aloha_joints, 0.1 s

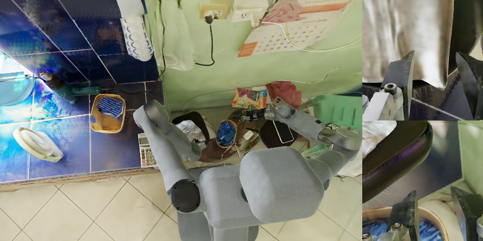R joints -27 33 -49 73 50 15 -40, 414 -156 170, 20 83 -53, 94 -32 -14, 29. L joints 159 73 -54 -112 -94 16 -42, 247 151 104, 19 -1 -98, -93 -33 -18, 34. Camera 63 222 1569, 25 -3 -97, -12 -99 0
[2.775, 1.266, -0.942, -1.962, -1.634, 0.277, -0.740, 0.38, -0.467, 0.572, -0.851, 1.279, 0.870, 0.270, -0.706, 0.33]

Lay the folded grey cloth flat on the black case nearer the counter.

[2.779, 1.269, -0.941, -1.961, -1.640, 0.281, -0.742, 0.38, -0.467, 0.572, -0.851, 1.279, 0.870, 0.270, -0.706, 0.34]
